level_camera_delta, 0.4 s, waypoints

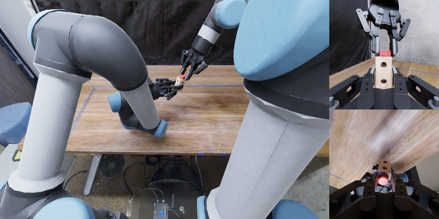R 87 382 574, -45 87 -21, 59 11 -80, 26. L 55 427 562, 91 0 42, 42 0 -91, 28. Camera 630, -1 72 69, 100 1 0

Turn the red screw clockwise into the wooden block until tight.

R498502499470558487474 L501501499500500500472
